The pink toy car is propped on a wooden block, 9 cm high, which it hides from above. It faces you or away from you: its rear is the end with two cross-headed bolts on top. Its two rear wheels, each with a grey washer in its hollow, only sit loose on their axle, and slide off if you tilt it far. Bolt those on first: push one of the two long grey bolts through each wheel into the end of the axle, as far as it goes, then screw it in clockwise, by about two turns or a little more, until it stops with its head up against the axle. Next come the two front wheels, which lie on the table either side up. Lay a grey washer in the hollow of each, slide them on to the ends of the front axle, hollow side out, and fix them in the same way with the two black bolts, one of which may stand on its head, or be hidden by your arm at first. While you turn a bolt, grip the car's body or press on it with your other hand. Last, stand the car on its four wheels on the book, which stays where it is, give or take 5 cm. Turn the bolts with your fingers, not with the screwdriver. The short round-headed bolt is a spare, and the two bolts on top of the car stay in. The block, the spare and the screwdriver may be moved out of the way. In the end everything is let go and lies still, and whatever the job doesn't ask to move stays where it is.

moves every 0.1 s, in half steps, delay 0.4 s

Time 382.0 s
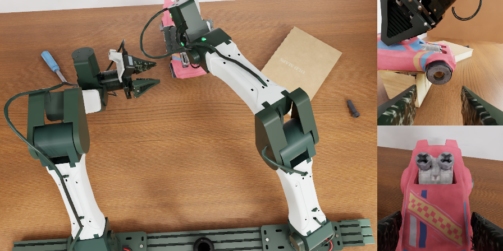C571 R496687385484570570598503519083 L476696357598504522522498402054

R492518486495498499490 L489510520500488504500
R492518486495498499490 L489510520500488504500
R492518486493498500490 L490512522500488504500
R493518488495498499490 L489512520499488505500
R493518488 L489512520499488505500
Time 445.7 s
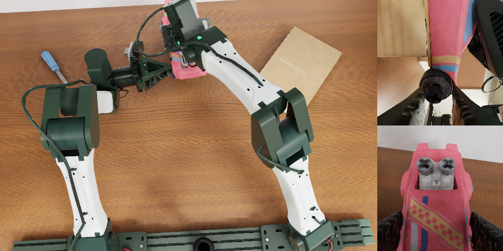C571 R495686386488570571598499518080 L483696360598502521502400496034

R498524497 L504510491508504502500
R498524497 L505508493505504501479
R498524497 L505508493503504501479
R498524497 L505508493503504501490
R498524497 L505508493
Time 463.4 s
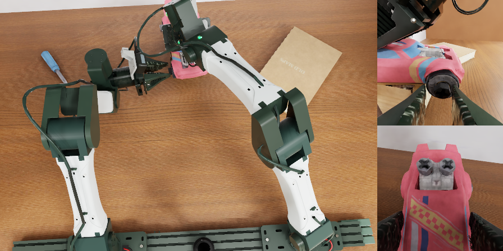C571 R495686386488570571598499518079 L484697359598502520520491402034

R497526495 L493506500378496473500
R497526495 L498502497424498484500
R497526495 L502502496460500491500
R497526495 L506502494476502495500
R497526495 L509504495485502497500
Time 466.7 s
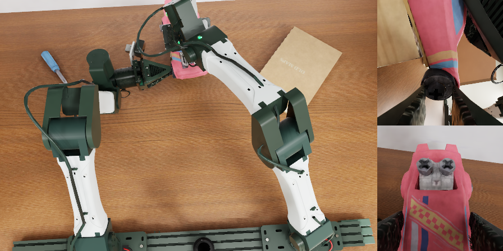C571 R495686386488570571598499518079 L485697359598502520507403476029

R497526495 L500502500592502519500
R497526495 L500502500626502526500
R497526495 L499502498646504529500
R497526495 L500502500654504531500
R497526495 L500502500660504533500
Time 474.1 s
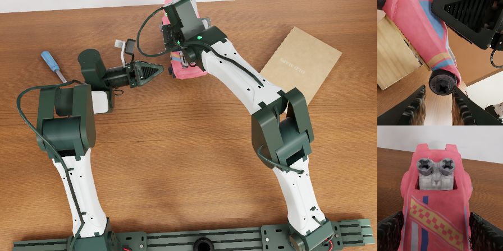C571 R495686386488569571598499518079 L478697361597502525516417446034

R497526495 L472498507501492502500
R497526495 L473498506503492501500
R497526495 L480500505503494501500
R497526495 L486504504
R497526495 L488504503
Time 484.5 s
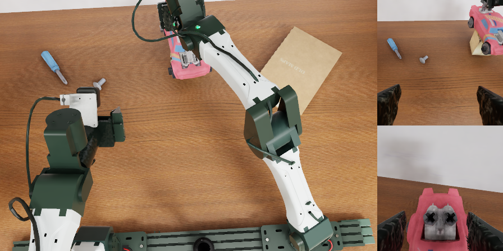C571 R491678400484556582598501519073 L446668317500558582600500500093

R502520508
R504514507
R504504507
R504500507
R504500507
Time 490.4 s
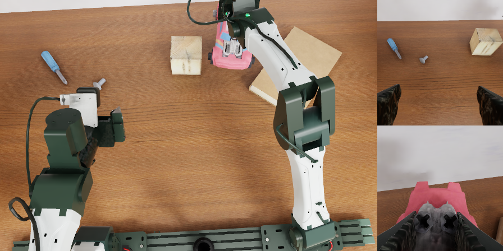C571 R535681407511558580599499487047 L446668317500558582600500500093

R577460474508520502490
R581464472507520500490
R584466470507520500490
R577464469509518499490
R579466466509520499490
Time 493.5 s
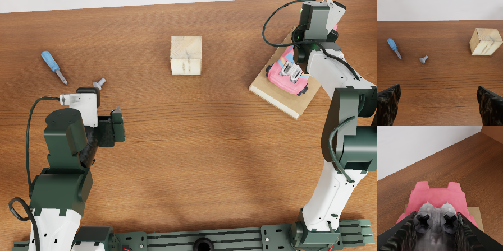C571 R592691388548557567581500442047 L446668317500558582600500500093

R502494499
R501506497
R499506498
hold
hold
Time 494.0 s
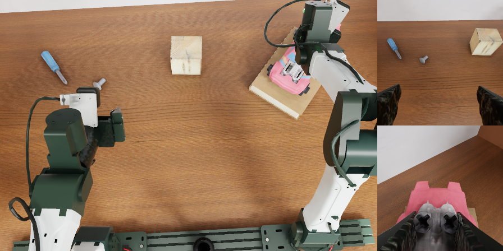C571 R593688387549555568581501441047 L446668317500558582600500500093

hold
R499506503
R501512502497500499490
R500516500
R500522500
R500528500495500499490
R500532500491500501490
R499538498490500499490
R500542500490500499490
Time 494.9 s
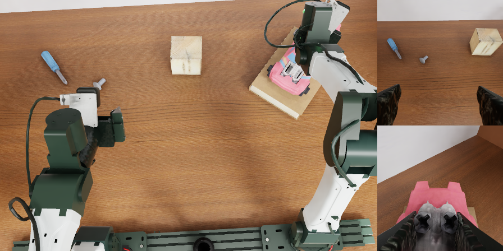C571 R593688387549555568581501441047 L446668317500558582600500500093

R498546501490500499490
R498550501488498500490
R498556501487498501490
R498558501487498501490
R498554501488498500490
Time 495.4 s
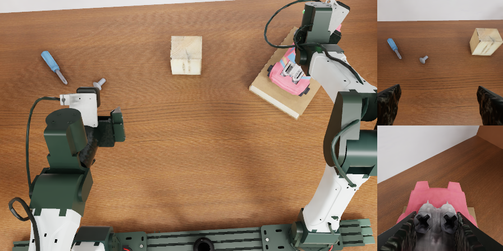C571 R594688386549555568581501441047 L446668317500558582600500500093

R498550501488498500490
R498546501489498502490
R497544499489498502490
R498544501491498501490
R498544501491498501490
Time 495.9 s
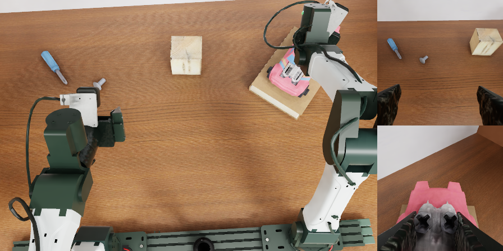C571 R594690386549556567580500441047 L446668317500558582600500500093

R498538501491498501490
R498522501
R496514500
R496512500
R497512502
R496512500
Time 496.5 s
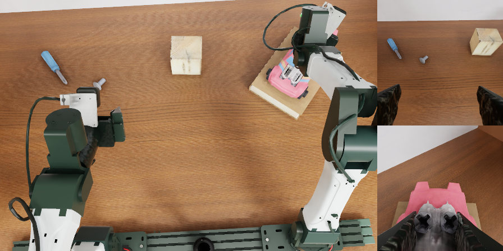C571 R594694386549558565580498440047 L446668317500558582600500500093

R497512502
R496512500
R496512500
R496512498
R498512497
R498512497
R498512497
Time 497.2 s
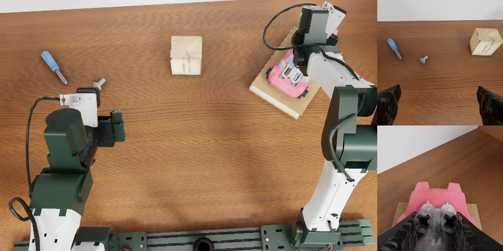C571 R594694387549557565580498440047 L446668317500558582600500500093

R498510497
R498510497
R498510497
R501510497
R501510497
R500510496
R498510497
R501508497
R501508497
R501508497
R501508497
R499504498
R499500498
R499498498500500500526
R500494500502500499526
R499492498502500499526
R499488498503500501510
R501474497504500500505
R502460499507500500500
R499436498513500499500
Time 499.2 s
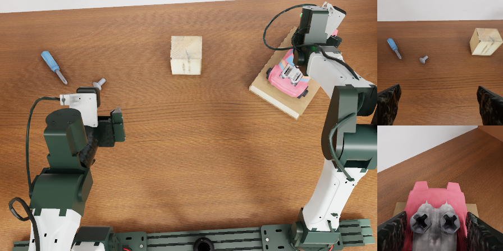C571 R594695387550558565580498440075 L446668317500558582600500500093

R499410498519500501500
R499382498525500499500
R500352496532502500500
R502356499532504500500
R501356495532502500500
R499364491530502499500
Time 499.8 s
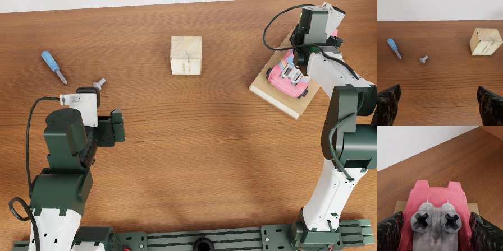C571 R594695387549558565581497441079 L446668317500558582600500500093

R479358464525492499500
R460350438521482500500
R464364449521484500500
R458374455522480501500
R456398444514478501500
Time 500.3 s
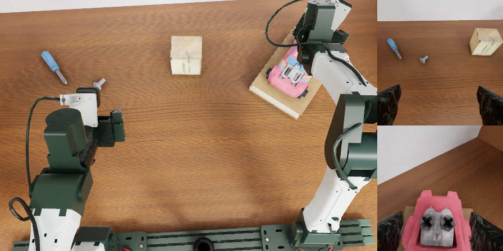C571 R593685385548555569582500443080 L446668317500558582600500500093

R449406428510474501500
R459402450517480502500
R459400450519480501505
R458414439514478501505
R452420424512476500500
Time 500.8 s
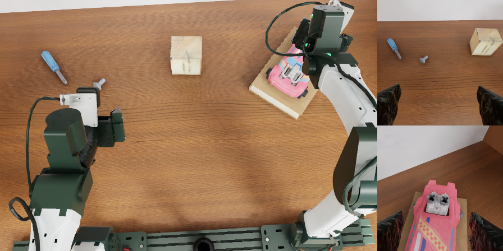C571 R585676372537558573590499456080 L446668317500558582600500500093

R462416446517482502500
R464420445519480501500
R462434434515478503500
R455440418513474502500
R464432442517480502500
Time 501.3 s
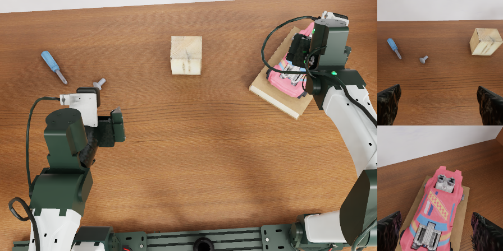C571 R578671362526560575595499468084 L446668317500558582600500500093

R464438442517480502507
R464452433515478503507
R457460418513474502500
R467450443517480502500
R469454446517480502500
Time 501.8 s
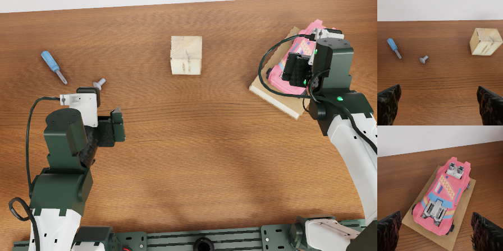C571 R572669350515562577598499482085 L446668317500558582600500500093

R471466445515480503500
R470470441514480504500
R474464451516482504500
R478462462516486504500
R481464467515488503500
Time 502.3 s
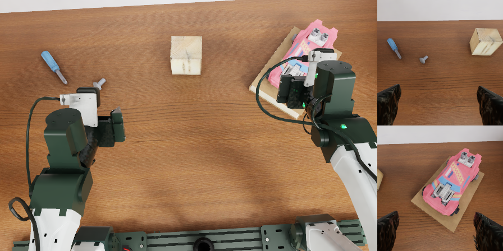C571 R566671336503564577600498497090 L446668317500558582600500500093

R484466472515492503500
R486466476515492503500
R490464478516494504500
R491464480516494504500
R491464480516496504500
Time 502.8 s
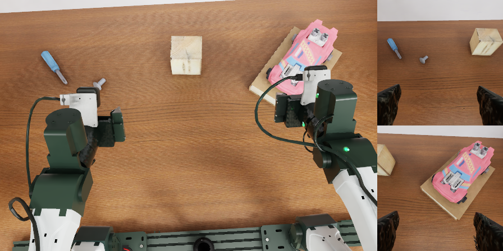C571 R562672329496564576600499507090 L446668317500558582600500500093

R491466480515496503500
R491464484515496503500
R494462490515498503500
R496462493516500504500
R497462495516500504500
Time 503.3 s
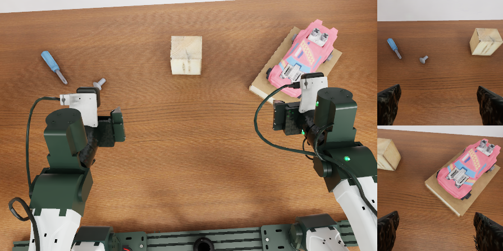C571 R560673325492565576599499511090 L446668317500558582600500500093

R497460495516502504500
R498460497518502503500
R499464498515502503500
R502478499508502502500
R503492501
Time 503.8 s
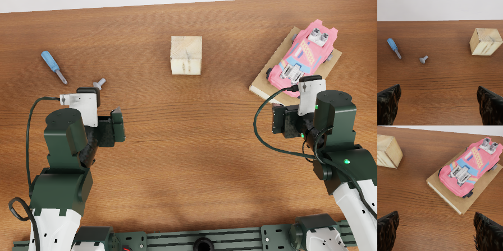C571 R560673324491565576599499513090 L446668317500558582600500500093

R501494502
R501494502
R501494502
R501494502
R501494502
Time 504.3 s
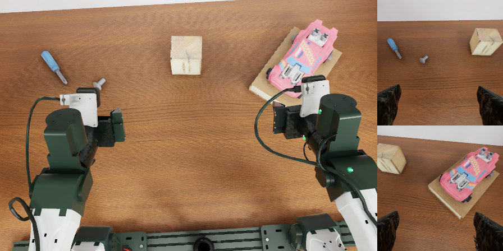C571 R559669323490560579599499513090 L446668317500558582600500500093

R501494502
R501494502
R501494502
R501494502
R501494502
R501496502
R501494502
R500496500
R498494501
R498496501
R501496502
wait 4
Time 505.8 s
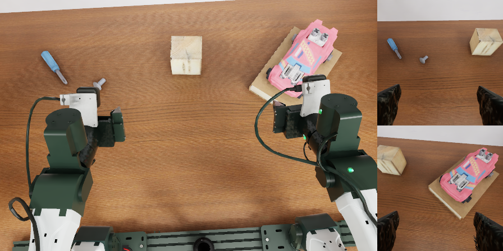C571 R559668324490559580599500513090 L446668317500558582600500500093

done
